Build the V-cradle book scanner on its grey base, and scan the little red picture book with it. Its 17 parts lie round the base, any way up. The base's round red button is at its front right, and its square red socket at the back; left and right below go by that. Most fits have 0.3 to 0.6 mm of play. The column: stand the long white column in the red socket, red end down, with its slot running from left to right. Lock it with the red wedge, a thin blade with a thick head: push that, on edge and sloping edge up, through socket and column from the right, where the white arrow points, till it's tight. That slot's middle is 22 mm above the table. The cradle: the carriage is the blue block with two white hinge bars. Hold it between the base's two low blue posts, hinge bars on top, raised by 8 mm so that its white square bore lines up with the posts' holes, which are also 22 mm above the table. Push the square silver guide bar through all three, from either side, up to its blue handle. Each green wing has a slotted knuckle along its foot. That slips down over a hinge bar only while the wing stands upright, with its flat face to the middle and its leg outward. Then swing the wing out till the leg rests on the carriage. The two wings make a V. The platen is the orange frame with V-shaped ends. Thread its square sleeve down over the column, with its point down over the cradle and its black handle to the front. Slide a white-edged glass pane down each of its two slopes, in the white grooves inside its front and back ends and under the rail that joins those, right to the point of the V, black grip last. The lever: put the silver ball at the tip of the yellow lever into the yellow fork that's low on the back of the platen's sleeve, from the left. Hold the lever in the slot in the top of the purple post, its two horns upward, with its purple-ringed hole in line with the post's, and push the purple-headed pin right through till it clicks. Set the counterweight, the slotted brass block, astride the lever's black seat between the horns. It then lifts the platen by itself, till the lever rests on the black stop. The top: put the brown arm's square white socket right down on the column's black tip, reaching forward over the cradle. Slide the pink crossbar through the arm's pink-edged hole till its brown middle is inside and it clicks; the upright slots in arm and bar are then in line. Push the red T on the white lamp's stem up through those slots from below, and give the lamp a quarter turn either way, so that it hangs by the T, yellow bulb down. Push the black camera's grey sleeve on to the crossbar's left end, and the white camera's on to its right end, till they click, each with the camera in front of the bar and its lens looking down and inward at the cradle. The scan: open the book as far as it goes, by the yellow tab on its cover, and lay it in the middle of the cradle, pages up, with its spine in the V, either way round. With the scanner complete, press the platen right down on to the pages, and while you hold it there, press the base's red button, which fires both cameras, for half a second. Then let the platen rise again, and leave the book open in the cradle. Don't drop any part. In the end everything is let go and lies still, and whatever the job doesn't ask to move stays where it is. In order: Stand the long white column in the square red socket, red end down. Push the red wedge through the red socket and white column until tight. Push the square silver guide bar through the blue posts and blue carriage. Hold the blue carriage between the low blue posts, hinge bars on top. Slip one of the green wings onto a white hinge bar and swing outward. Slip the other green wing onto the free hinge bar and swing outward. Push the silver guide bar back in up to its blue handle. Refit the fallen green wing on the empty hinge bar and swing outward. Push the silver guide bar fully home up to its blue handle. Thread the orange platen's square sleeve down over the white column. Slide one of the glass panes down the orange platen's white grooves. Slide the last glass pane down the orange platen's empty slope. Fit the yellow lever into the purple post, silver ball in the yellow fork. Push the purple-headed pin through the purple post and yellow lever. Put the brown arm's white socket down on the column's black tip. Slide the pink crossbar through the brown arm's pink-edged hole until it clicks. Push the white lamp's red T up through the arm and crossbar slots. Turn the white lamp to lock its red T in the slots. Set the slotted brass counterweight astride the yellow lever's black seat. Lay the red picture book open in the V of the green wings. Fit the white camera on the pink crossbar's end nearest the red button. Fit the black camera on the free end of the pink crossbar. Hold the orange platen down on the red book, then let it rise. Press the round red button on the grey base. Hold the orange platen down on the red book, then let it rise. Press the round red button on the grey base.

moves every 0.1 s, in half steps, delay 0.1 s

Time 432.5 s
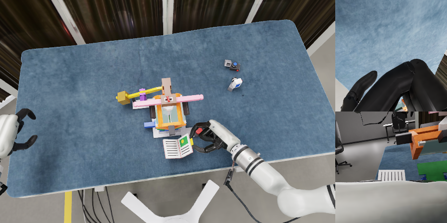C568 R521666291402510483484514598023e616604252 L408646297542583538497460592044e390568218

R488512484506506519490
R491510493510506519490
R489502494514506530490
R492508501508504517490
R497508510
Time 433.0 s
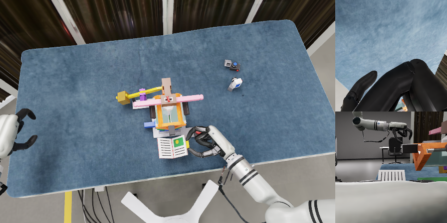C568 R519666289401489488488503599023e612615244 L408646297542583538497460592044e390568218

R498498516
R496500516
R497500510
hold
hold
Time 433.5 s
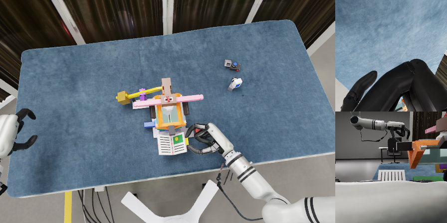C568 R518667291401488489488502599023e611617245 L408646297542583538497460592044e390568218

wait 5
R500500502
R501500506502498498490
R501500510
R500500514
R500500512
R502500512
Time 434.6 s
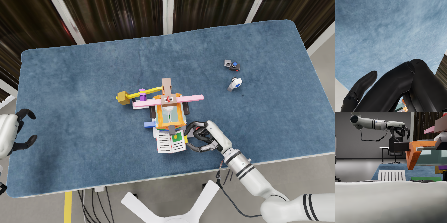C568 R517667293401488488487501599023e610616246 L408646297542583538497460592044e390568218

R502502514
R502502514
R500500514
R500500514
R502500514
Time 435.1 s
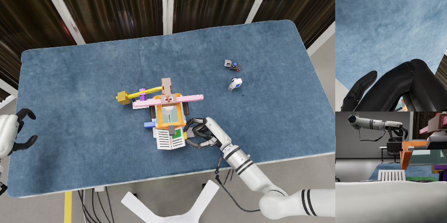C568 R517667296401489487487501599023e610616248 L408646297542583538497460592044e390568218

R502502514
R502502514
R500500512
R500500512
R500500514
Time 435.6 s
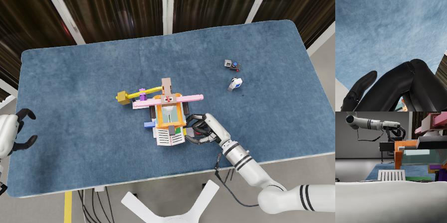C568 R517667300401489487487501599023e609616250 L408646297542583538497460592044e390568218

R500502514
R500500514
R500500516
R500500514
R500502512
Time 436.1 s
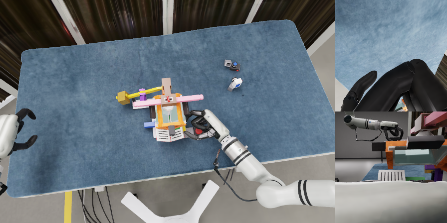C568 R516667303401489487487501599023e608615252 L408646297542583538497460592044e390568218

R500502514
R498500512
R498500512
R498500514498500502490
R498500512
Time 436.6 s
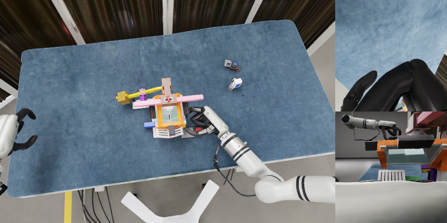C568 R516667306401488488487501599023e607615254 L408646297542583538497460592045e390568218

R498500512
R498500514
R498500514
R498500514
R500500514
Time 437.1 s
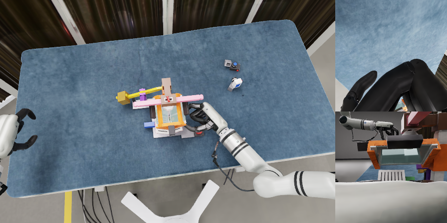C568 R516667309401488488487501599023e606615256 L408646297542583538497460592045e390568218

R500500512
R498504512
R498506512
R499504510
R501504508
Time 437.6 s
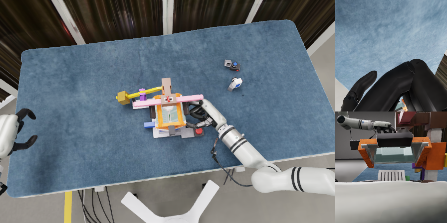C568 R515668312401488488487501599023e605615257 L408646297542583538497460592045e390568218

R501504508
R501504504
hold
hold
hold
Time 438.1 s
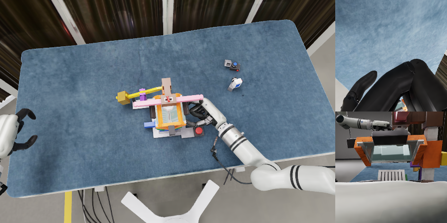C568 R516668314401488488488501599023e604615258 L408646297542583538497460592045e390568218

R500500500500500500518
R500500500500500500518
R500500500500500500512
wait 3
R516502502
R528506502500502498500
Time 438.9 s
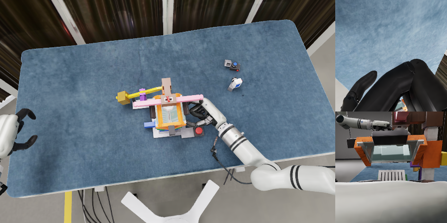C568 R516668314402487488487502599027e604615258 L408646297542583538497460592045e390568218

R530508504
R526506503
R524504503
R522504503
R520502505
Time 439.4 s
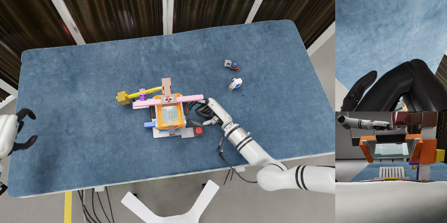C568 R521669314401488488488502599027e606614257 L408646297542583538497460592045e390568218

R520502505
R520504503502498500500
R518504502
R512504502
R504500501
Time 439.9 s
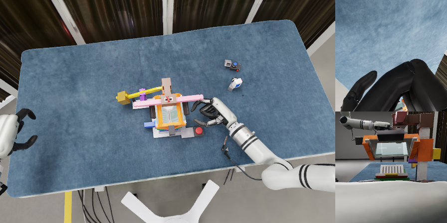C568 R525670315402488488487501599027e607612257 L408646297542583538497460592045e390568218

hold
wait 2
R508500503508498485500
R513502506518496472500
R515498510518498472500
R513500510518498470500
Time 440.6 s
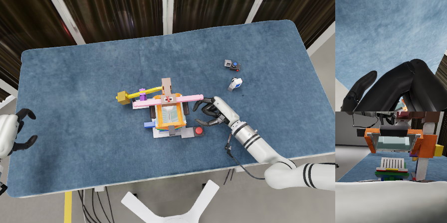C568 R527671315401503485485494599027e608610258 L408646297542583538497460592045e390568218

R513500510518496470500
R513500512518496472500
R512500514518496472500
R510500513518494470500
R512500514518494470500
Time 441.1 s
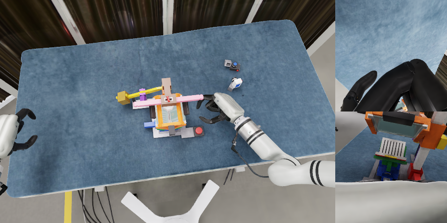C568 R530672318407535485477482596027e611606259 L408646297542583538497460592045e390568218

R512500514520496470500
R513502512520496470500
R511502511518494472500
R512502514518494472500
R512502514518496470500
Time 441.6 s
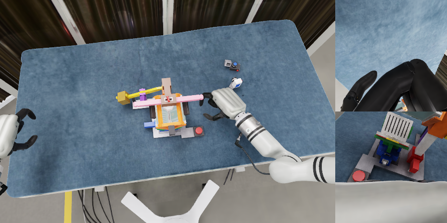C568 R534673321423563489466473590027e611603261 L408646297542583538497460592045e390568218

R512504514518496470500
R511504511518494472500
R513506512518494470500
R513506512518494470500
R512506514518494470500
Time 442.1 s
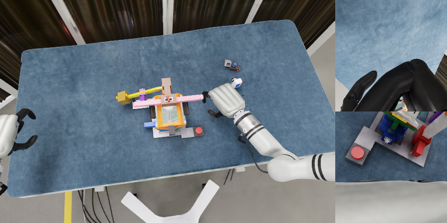C568 R538675325445584499452469582027e610602263 L408646297542583538497460592045e390568218

R515508512518494470500
R513508512516494472500
R515510512516494472500
R515508512518494470500
R515510512518494470500
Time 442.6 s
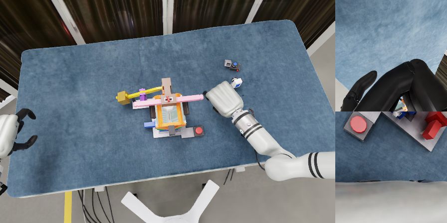C568 R543676329472595513439472574027e608601265 L408646297542583538497460592045e390568218

R515510512518494472500
R519512512518494470500
R519512512518494470500
R517512512518494470500
R518512514518494470500
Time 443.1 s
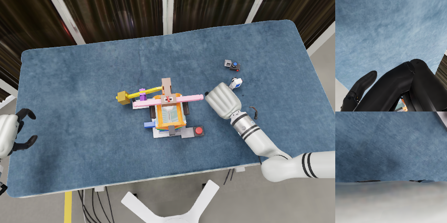C568 R548679332499596529428479566027e605604266 L408646297542583538497460592045e390568218

R520512515518492470500
R522512517520492470500
R524514517520494470500
R522514515518496472500
R518512514513496476500
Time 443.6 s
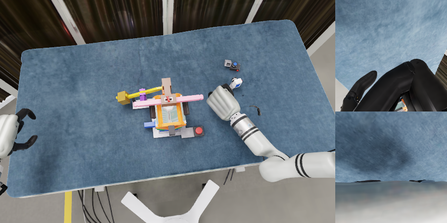C568 R555682337523585547419490558027e602607267 L408646297542583538497460592045e390568218

R515508512511496481500
R511506511510496485500
R507506509508498487500
R507506509506498489500
R507506509505498491500
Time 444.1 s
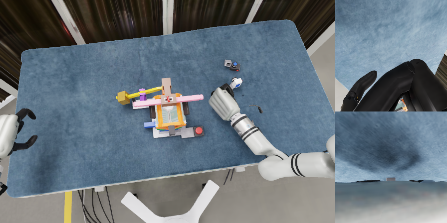C568 R559683340535576555417498556027e600610266 L408646297542583538497460592045e390568218

R507506509507498491500
R503506506505498491500
R502504502
hold
hold
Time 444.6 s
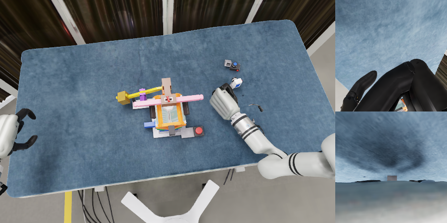C568 R560684342539571559416501554027e598612266 L408646297542583538497460592045e390568218

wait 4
R508508513
R515512524
R513508522
R508506517
R508506515
